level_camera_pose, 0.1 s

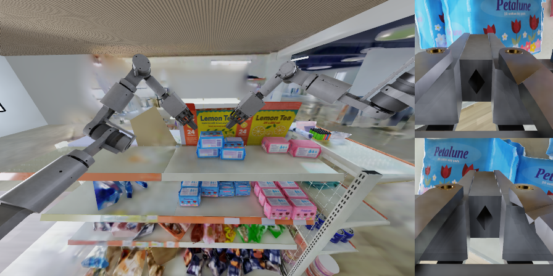R 121 226 624, -58 78 24, 81 56 17, 0. L -77 228 621, 61 79 11, 79 -61 -7, 0. Base. Camera 779, -1 44 90, 100 1 0
R530556406442578524581556517000 L481557405561579511579439493000 B500500500

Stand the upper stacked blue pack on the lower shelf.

B502504500
